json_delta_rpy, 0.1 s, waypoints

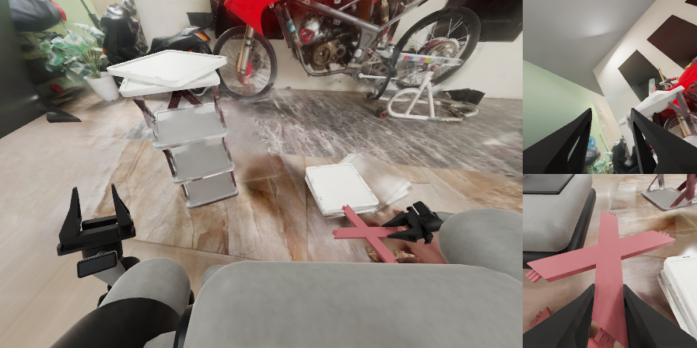R 340 -350 188, -3 89 -46, 100 3 -1, 32. L 255 361 488, 57 -4 82, 52 -76 -40, 45. Base. Camera 64 58 733, 70 2 -71, 2 -100 -1

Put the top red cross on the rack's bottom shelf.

{"right": {"rotation": {"roll": 0.5, "pitch": 0.2, "yaw": 0.5}, "grip": 0.00}, "left": {"position": {"x": 0.8, "y": 0.8, "z": -0.6}, "rotation": {"roll": -0.3, "pitch": -0.3, "yaw": 0.2}, "grip": 0.52}, "base": {"forward": 3.7, "left": 7.9, "turn_left": 0.5}}
